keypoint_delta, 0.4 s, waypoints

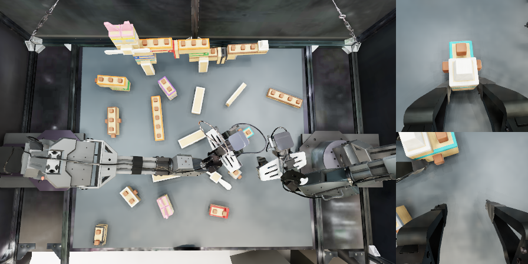R 245 805 12, -19 91 38, 94 6 33, 50. L 150 829 68, 64 64 42, 56 -1 -83, 31. Camera 850, 2 99 11, 100 -2 0

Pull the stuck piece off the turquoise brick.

R500500500504500501495499498 L478464466467494561493498500
